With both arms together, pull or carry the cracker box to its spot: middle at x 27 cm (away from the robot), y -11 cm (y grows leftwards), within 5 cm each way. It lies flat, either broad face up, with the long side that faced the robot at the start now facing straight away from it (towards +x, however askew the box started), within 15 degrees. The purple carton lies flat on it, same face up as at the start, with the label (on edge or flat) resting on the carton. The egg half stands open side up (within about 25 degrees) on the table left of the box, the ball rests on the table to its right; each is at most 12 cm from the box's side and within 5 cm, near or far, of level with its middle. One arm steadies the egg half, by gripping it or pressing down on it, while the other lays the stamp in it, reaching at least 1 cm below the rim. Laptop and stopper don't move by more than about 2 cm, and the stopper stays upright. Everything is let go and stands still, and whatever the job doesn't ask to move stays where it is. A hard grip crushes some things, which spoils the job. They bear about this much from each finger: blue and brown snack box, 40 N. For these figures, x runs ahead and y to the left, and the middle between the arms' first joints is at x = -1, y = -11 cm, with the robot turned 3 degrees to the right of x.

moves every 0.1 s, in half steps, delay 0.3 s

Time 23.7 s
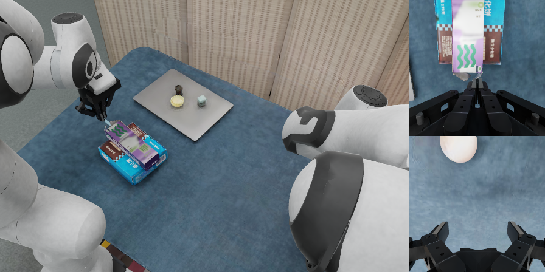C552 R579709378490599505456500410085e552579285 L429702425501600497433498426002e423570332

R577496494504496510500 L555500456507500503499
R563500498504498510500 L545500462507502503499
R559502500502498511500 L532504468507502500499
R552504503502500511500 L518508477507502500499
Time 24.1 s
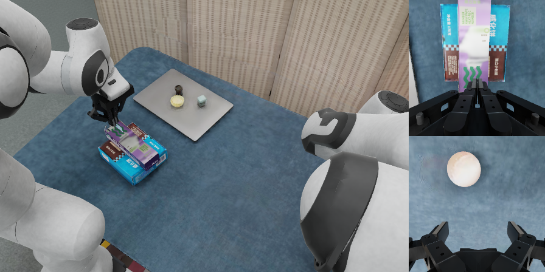C552 R589709374490599505458500409085e554579283 L438703420501600497433498426002e424569329

R545504505504500510500 L511510479507500500499
R542502507504500510500 L512510481507500500499
R536502505504500510500 L513510483506500501499
R526500507503500508500 L512508485
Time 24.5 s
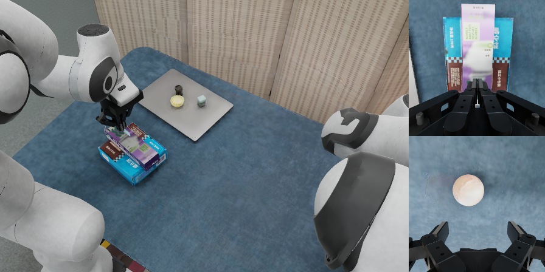C552 R599709371488599505460500408085e558580283 L443704417501600497432498426002e424569328

R521500511503500508500 L510512486
R516498511503502508500 L508516490
R518498510503502508500 L506520491
R520498509503502508500 L506526491
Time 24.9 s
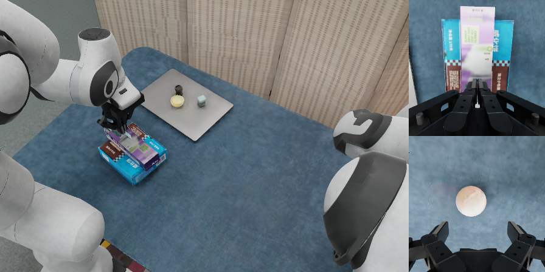C552 R604710370488599505461500408085e560581283 L443706416501600498433499426002e424569328

R521500508503500508500 L506528491
R517500508503502508500 L507526493
R514500510503502508500 L507520493
R507500512503502508500 L507514493
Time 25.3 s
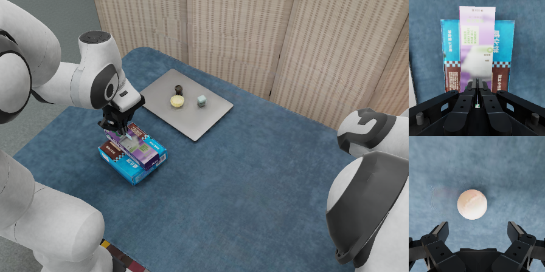C552 R606709370487599505462500408085e561581283 L443707416501600498433499426002e425569329

R505500511503502508500 L506508494
R503498512503502508500 L507506496
R503498512503502508500 L506506494
R505498511503502505500 L501504494
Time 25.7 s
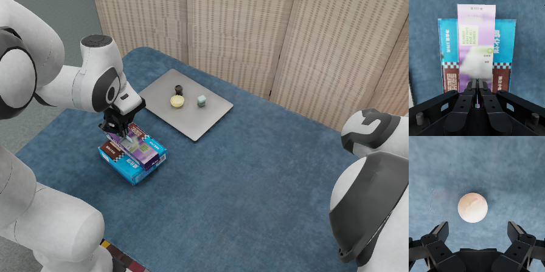C552 R607710369487599505462500407085e562582284 L444709415500600498433499426002e426569331

R505500508 L498502497
R500502504 L494500499
L494498502
R496500500 L496498500
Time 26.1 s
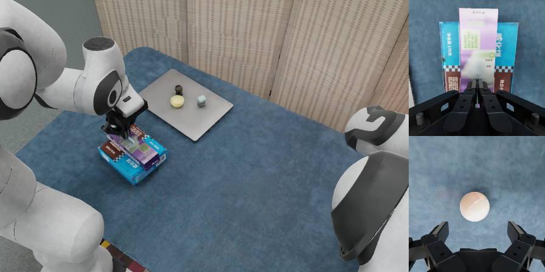C552 R608709370484599506461500408085e562582284 L445710415501600499433500426002e426569331

R496498500
hold
hold
hold
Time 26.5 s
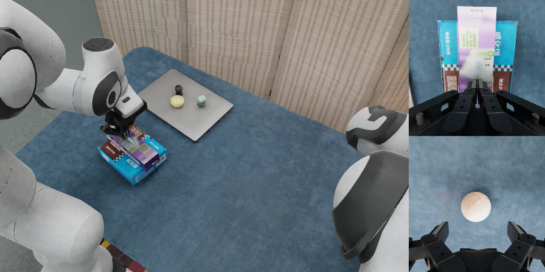C552 R608710371484598507461500408085e563583284 L444710415500600500433500426002e425569331

R501498497
R501496497
hold
hold
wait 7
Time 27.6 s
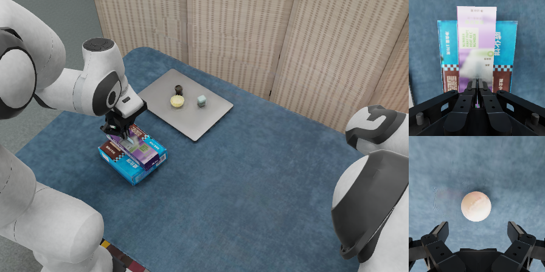C552 R608710371484598507461500408085e563583285 L444710415500600500432500426002e425569331

hold
R498502497
R500522500 L500498500500500500514
R502544503 L500496500500500500513
R503560505 L500496500500500500528
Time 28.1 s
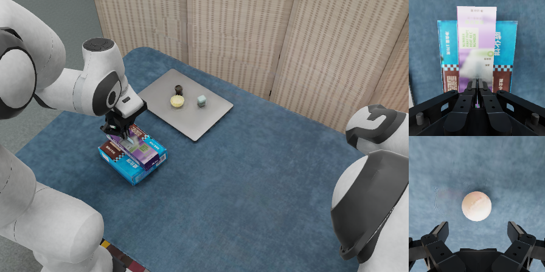C552 R608709371484598507461500408085e562583284 L444710415500600500432500426002e425569331

R505572508 L500496500500500500516
R506578510 L500496500500500500526
R507578512 L499498498500500500514
R507576512 L499474498500500500511
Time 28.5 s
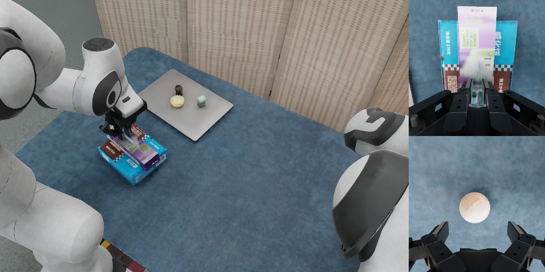C552 R607712370484598507461500408085e563583285 L444710415500600500432500426022e425569331

R509572511 L499450498
R509558511 L516444521
R510544512 L533444548
R512530511 L544456562
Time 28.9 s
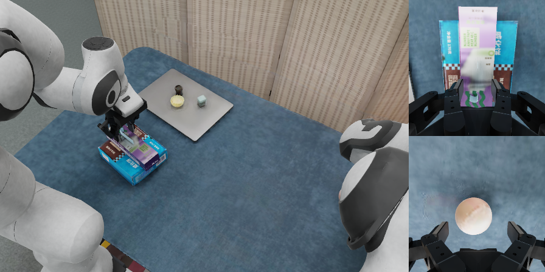C552 R607721370483598507460499408085e567587288 L444709415500600500432500426042e425569330

R513520513 L556482574
R513516513500496496500 L565504580
R513516513500496496500 L569524587493500500500
R513516513500496496500 L557536573491500501500
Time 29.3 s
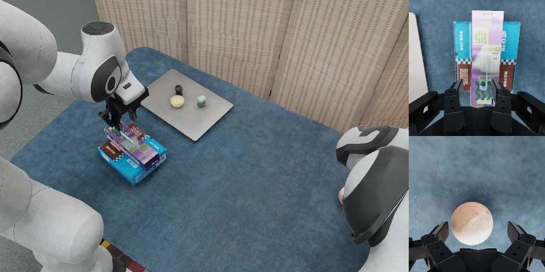C552 R606726370482598507459499409085e569589290 L447700420501600502432502426042e424569326

R513516513 L560544576490504499530
R512516511 L563548581490506499530
R510516508 L570546588492510498528
R506512506 L560540573491510496515
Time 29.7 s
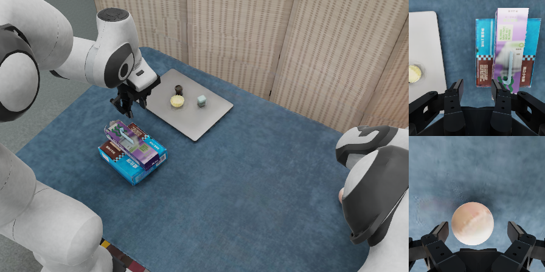C552 R607726371483598507460500408085e569589290 L454698429499600504431502427043e427570333

R504506502500500500493 L561544575491516496500
R501500502500500500493 L562548577491522496500
R500496500500502500493 L568550585492528495500
R499494498 L561548570492524495500
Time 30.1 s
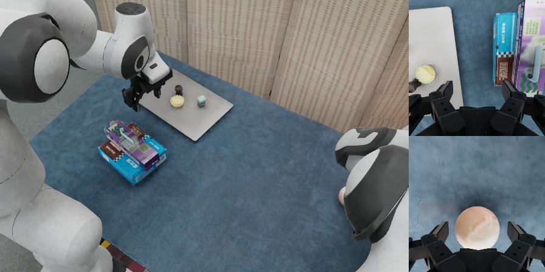C552 R608729372484598507462500408085e570591292 L461701439498600503429501430072e434572344

R498496497500502500490 L562552572492524495500
R498496497500500500490 L564554575492526495500
R498496497500500500491 L571554583491528494500
R498496497 L558550565491522494500
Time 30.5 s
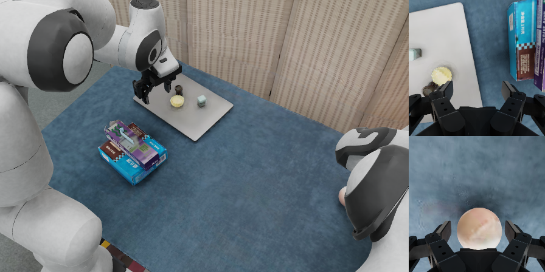C552 R608729372484598507462500408078e571592292 L468704448498600504421500438072e439576353

R498496497500500500490 L555550565491520494500
R498496497500500500490 L553552561491520494500
R498496497500500500483 L543544549491516494500
R498496497500500500492 L533540534491510494500
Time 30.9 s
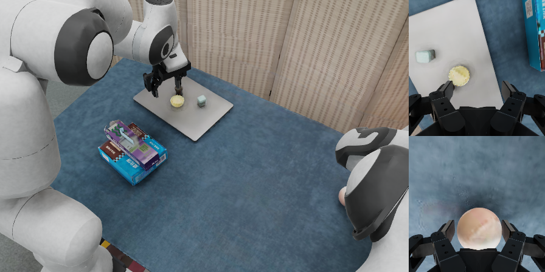C552 R608729372484598507461500408068e571592292 L475706457497600504415500448072e444580360

R498496497500500500487 L523536521490506492500
R498496497500500500493 L517532513490504492500
R497496495500500500493 L515530509492504491500
R497496495500500500494 L514528508492504491500
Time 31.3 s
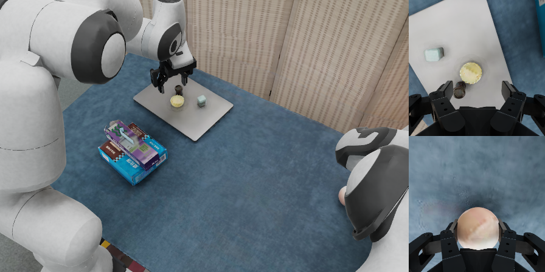C552 R609729372484598507461500408051e571592292 L479709463497600503412499453072e447584366

R497478495 L513528509493502493500
R498462497 L509522506495502496500
R496452498 L506512506
R495460496 L504502502
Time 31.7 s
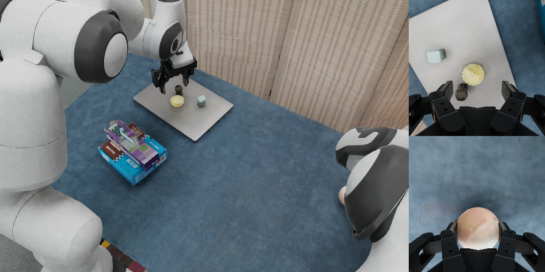C552 R609728372484599507461500408050e570591292 L480710463499600501411499454072e447585367

R495466496 L502494499
R494472494 L501492497
R495478496 L500492496
R495480496 L498494494
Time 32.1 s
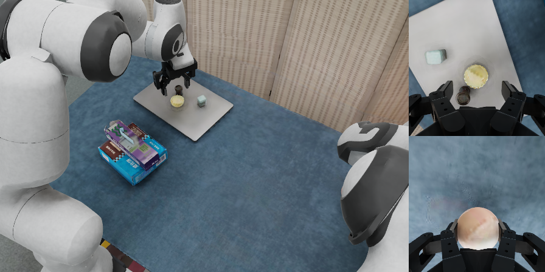C552 R609723372485599507462501408050e568589290 L481714465500600499411500455072e448588370

R496480498 L498494494
R494478499 L498494494
R494478499 L498494494
R493482500 L498494494
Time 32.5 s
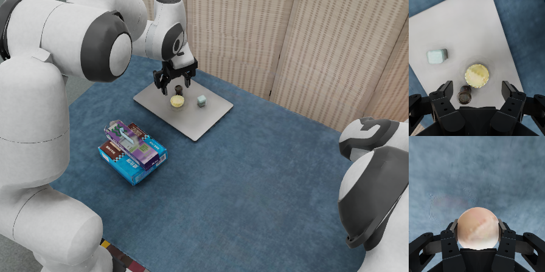C552 R609719372486599507462501408050e566587289 L481713465500600499411500455072e448588370

R493488500 L498496494
R493494500 L498496494
R493498500 L498500494
R494498499 L497502495
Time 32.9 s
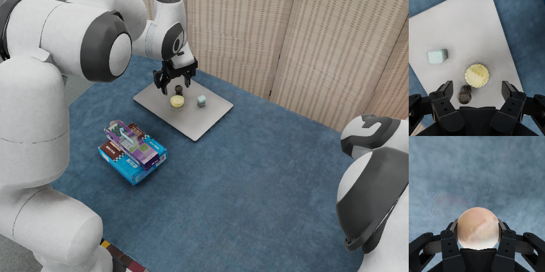C552 R609716372486599507462501408050e565586288 L481713465500600499411500455072e448588370

R496498500 L497502495
R497498502 L498502497
R497498502
R498498504
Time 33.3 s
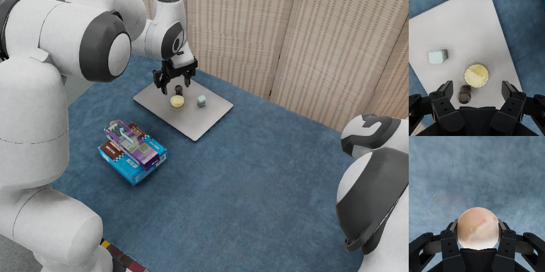C552 R609716372485599506462500408050e565585287 L481712465500600499411500455072e447587370

hold
hold
hold
hold
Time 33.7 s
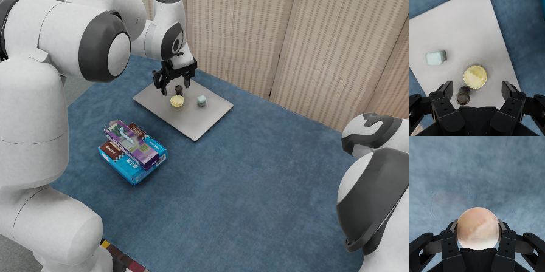C552 R608716372484599507461500408050e565585287 L480713464500600499411500455072e447587369

R488502489 L500522504502506499500
R474502478 L502542506502514499500
R452504462 L502558506500516500500
R434504447 L504568510500516500500
R435502446 L504566514500512500500
R432502441 L505562516500508500500
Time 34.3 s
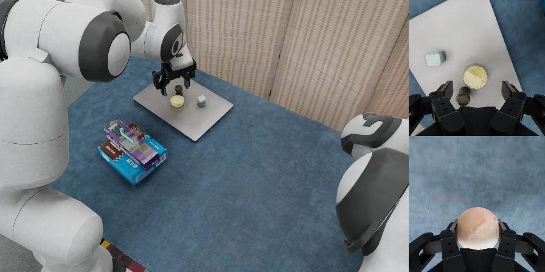C552 R606716371483598506461499408050e564585287 L480714464500600500409500458072e448587370

R430500438 L503556517
R430500438 L503550517
R429502436 L503540517
R429500436 L503532517
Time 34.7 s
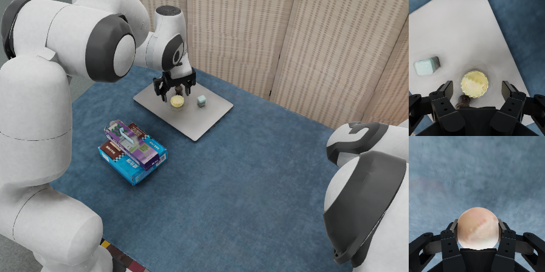C552 R596717364482598506461498408050e559581283 L480721463500600500407500463072e449590372

R430500438 L503528517
R430500438 L505522518
R430500438501500494490 L505520518
R431500439501500494490 L505520518
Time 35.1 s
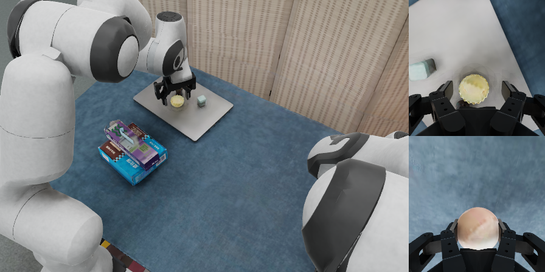C552 R584718355481598506461498408050e552576279 L480725463500600500407500464072e450592374

R429498440503500493490 L505520518
R428498442503500493490 L505520518
R429498443502498492490 L503518517
R429502443502498492490 L503514517500500500494
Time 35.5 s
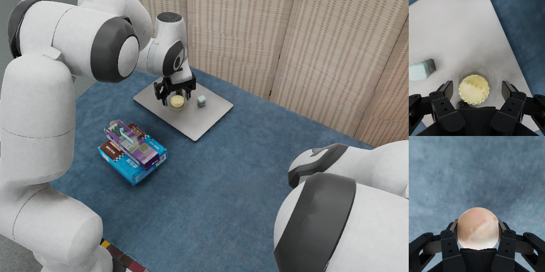C552 R573719346481598505461497408050e544573274 L480725463500600500407500464072e450592374

R430508445504498491490 L503508512500500500494
R451506460505498492490 L502502506500500500494
R469516473503498493490 L501498502500502500492
R482526483503498493490 L501496497500500500492
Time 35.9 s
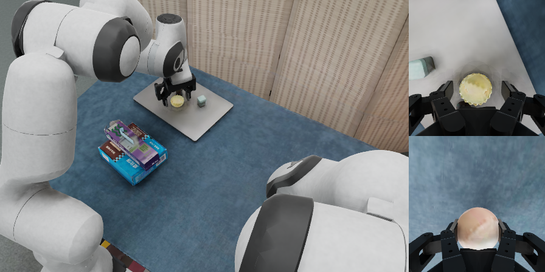C552 R562720337481598505460497408050e536571269 L481728465500600500407500464068e450594376

R492536495504498495490 L500496496500500500485
R494548502 L497496495498500501491
R494542506 L497496495498500501484
R495536510 L497496495498500501492
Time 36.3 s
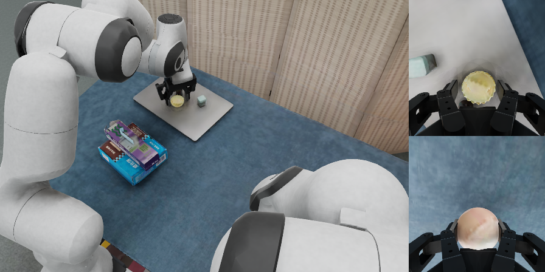C552 R556722331483598506461499408050e532570268 L481728466500600500407500464057e450595377

R494524513 L497496495498500501482
R496516517 L497496495498500501485
R497510518 L497496495498500501485
R498508520 L497496495498500501485
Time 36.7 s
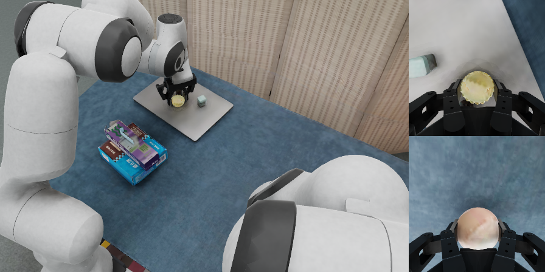C552 R556726330484598506461499408050e535571270 L481728466500600500407500464045e450595377

R497510518 L497480495
R497508514 L498464497
R498508508 L499446498
R501504502 L498438501
